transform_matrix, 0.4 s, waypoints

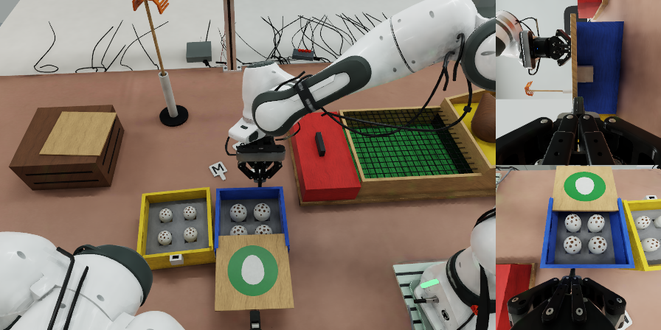R 315 -59 83, -38 2 -93, 4 100 0, 0. L -39 -16 82, 100 -3 2, 2 1 -100, 0. Camera -195 7 869, 60 -4 -80, -7 -100 0
right matrix: -0.926 0.045 -0.376 0.315 0.042 0.999 0.015 -0.059 0.376 -0.002 -0.926 0.083; gripper: 0.000
left matrix: -0.029 0.017 0.999 -0.039 -1.000 0.010 -0.029 -0.016 -0.011 -1.000 0.016 0.082; gripper: 0.000

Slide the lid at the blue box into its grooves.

right matrix: -0.925 0.043 -0.376 0.316 0.041 0.999 0.015 -0.059 0.377 -0.001 -0.926 0.084
left matrix: -0.044 -0.002 0.999 0.012 -0.999 -0.002 -0.044 -0.015 0.002 -1.000 -0.002 0.087
